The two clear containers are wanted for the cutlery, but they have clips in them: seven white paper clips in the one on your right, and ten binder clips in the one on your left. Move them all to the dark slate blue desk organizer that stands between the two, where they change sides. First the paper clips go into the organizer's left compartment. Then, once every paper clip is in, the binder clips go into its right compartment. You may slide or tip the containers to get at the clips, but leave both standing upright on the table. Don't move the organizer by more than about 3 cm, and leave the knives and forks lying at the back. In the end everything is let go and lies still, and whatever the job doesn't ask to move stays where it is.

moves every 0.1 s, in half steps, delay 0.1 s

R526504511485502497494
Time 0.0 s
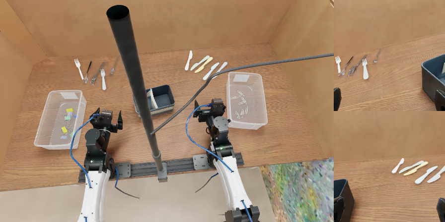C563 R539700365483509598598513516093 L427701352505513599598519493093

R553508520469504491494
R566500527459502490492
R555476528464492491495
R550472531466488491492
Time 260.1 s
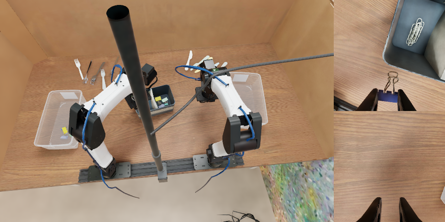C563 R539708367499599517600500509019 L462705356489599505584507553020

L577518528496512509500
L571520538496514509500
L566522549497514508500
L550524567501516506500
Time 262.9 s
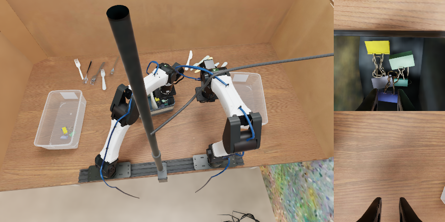C563 R539708367499599517600500509019 L487730383487599510595510528020

L478546500491498509500
L479540499493500508500
L488524499496500505500
L496508500
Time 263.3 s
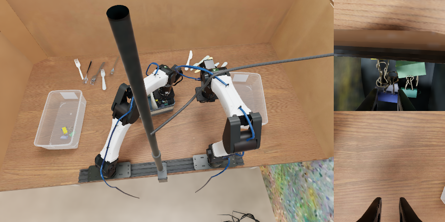C563 R539708367499599517600500509019 L485735383483598506595514529020

hold
hold
L500500500500500500514
L500500500500500500510
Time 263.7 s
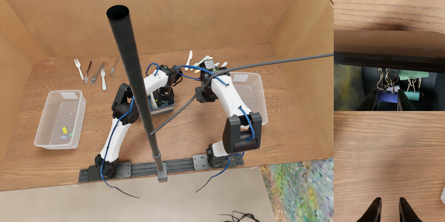C563 R539708367499599517600500509019 L484736383483598506595515528023

hold
hold
hold
hold
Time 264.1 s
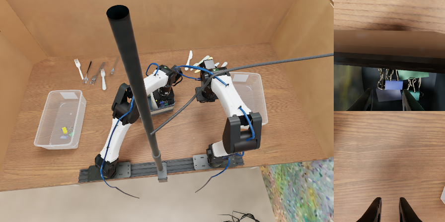C563 R539708367499599517600500509019 L484736383483598506595515528031

hold
L500456500
L500412500
L506388508505500497500
L515386520513500491500
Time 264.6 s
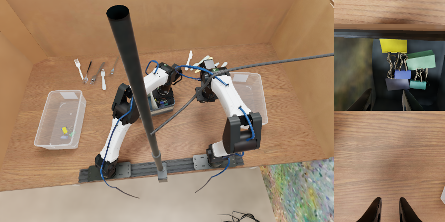C563 R539708367499599517600500509019 L483730381481598503594518528031

L497400508513500491500
L482402500512502489500
L457408486509504491500
L437408478505504493500
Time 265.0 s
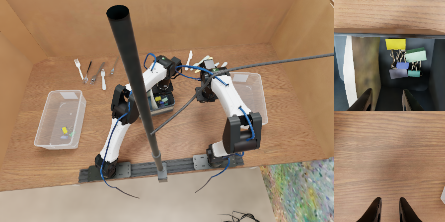C563 R539708367499599517600500509019 L482720382482598505595516528031

L426428470503506492500
L424452465501508493500
L426464461500510491500
L429466462502512490500
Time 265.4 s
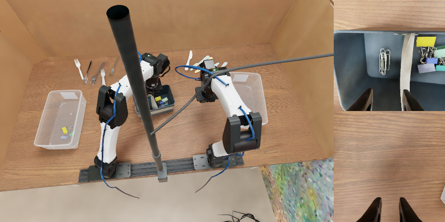C563 R539708367499599517600500509019 L470714379482598504595516527031

L430466464503512489500
L432466463503512489500
L432468463503512489500
L433472465503512489500
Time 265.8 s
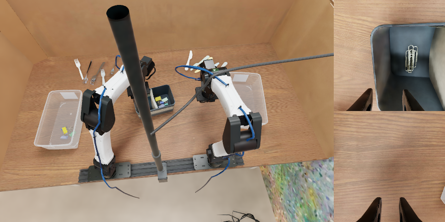C563 R539708367499599517600500509019 L456713373483599503596516524031

L433474465503512489500
L433474465503512489505
L433474465503514489505
L434476469503514489500
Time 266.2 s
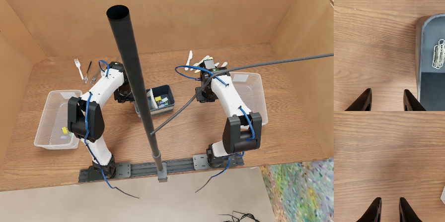C563 R539708367499599517600500509019 L440712367486599501597514521034

L434478469505514488500
L436480468505516488500
L438480467503516489500
L436478468504516491500
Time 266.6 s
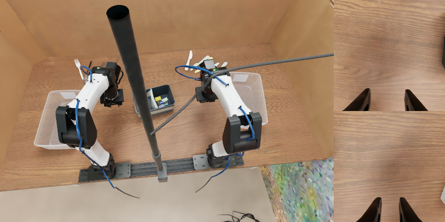C563 R539708367499599517600500509019 L427712361489599500598511518035

L436480468506516490500
L437482469506516490500
L438482471506518490505
L438484471506518490505
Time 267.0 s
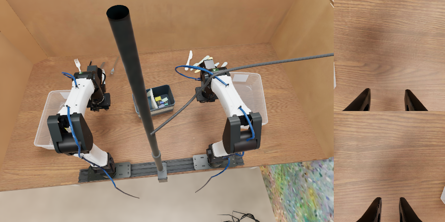C563 R539708367499599517600500509019 L413711355491600499598509516036

L438484471507518492500
L439482473507520492500
L437482474508520494500
L437482474508520494500
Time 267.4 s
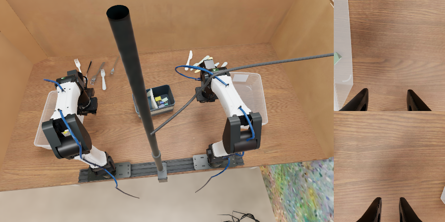C563 R539708367499599517600500509019 L401712350493600497599507513039

L438482476508518494500
L436482477508518494500
L436482481508518494500
L432482486506520495505
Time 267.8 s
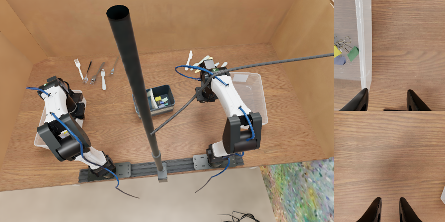C563 R539708367499599517600500509019 L386712343496600497599504509039

L429482489506520495505
L428482487506518495500
L429484485506518495500
L427486486509518495500
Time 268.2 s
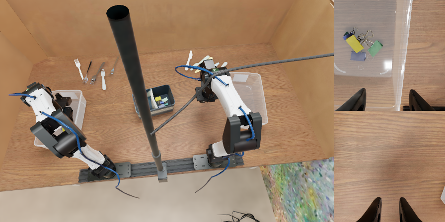C563 R539708367499599517600500509019 L373712338498600495600502505044

L428488487509518495500
L435502491507516496500
L438514494507516496500
L454536499507514496500
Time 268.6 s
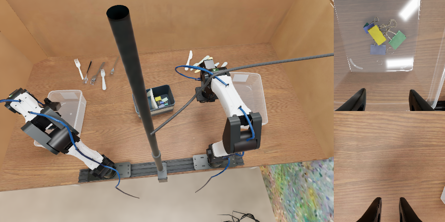C563 R539708367499599517600500509019 L361714332501600494600499500044

L462544506509512500500
L485530510509508500500
L504536507506506495500
L506536508506504495500
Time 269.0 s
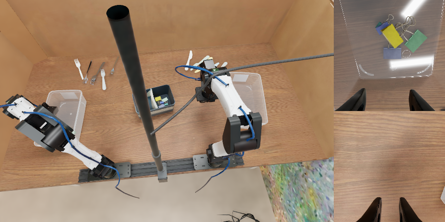C563 R539708367499599517600500509019 L354722331500600495600500496044

L509540509506502495500
L511534508506500495500
L511526508506500495500
L509520509506500495500
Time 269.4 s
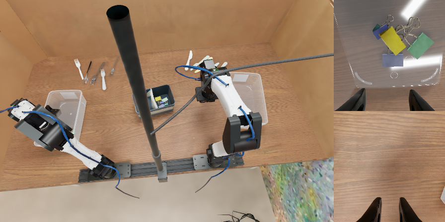C563 R539708367499599517600500509019 L354728331500600495600500495044

L509518509506500495500
L507516510507500496500
L509516509507500496500
L509510509506500495500
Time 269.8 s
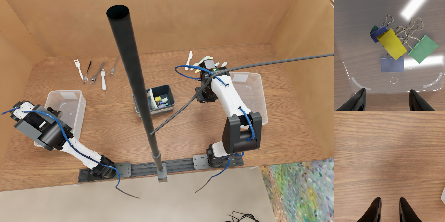C563 R539708367499599517600500509019 L354731331500600495600500495044

L509508509506500495500
L507506510507500496500
L505504511507500496500
L507502510507500496500
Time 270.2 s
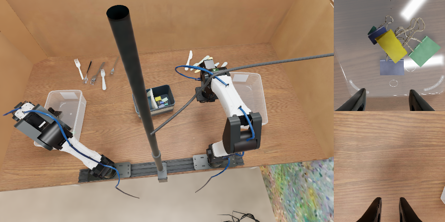C563 R539708367499599517600500509019 L354733331500600495600500495044

L507500510507500496500
L507498510507500496500
L507498510507500496500
L507498510507500496500
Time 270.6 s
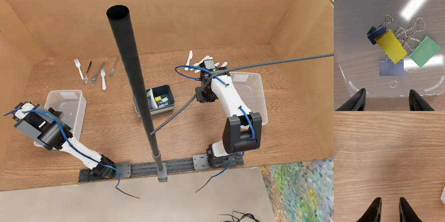C563 R539708367499599517600500509019 L355733331500600495600500495044

L506498508
L504496507
L501496506
L499496503
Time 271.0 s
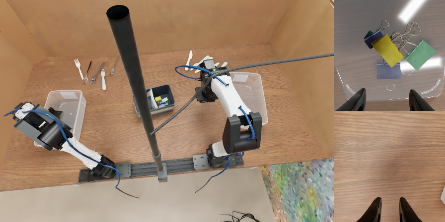C563 R539708367499599517600500509019 L356734332502600497600498495044

hold
hold
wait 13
L498492505502518499500
L499486512504534498500
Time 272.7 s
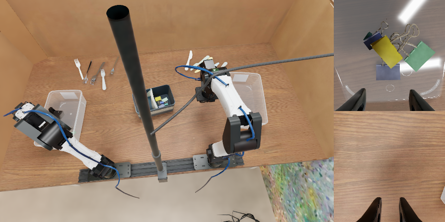C563 R539708367499599517600500509019 L356734332502600498600498494044

L497484520508546498500
L498484523509552495500
L500490527510556493500
L502494530510558493500
